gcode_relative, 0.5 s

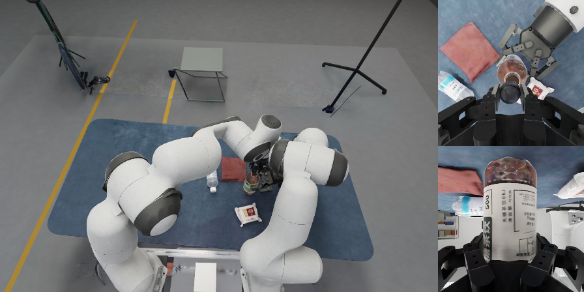R 390 -218 99, -15 96 -24, -99 -16 -1, 63. L 390 -217 242, 1 1 -100, -66 -75 -1, 27. Camera -115 -35 1162, 56 -2 -83, 1 -100 3

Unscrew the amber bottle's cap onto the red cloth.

T1 G91 G1 X4.1 Y-3.1 Z3.1 A-0.2 B0.0 C0.0 S84.5
T2 G91 G1 X57.7 Y47.8 Z-20.6 A-0.1 B0.0 C-33.3 S0.1
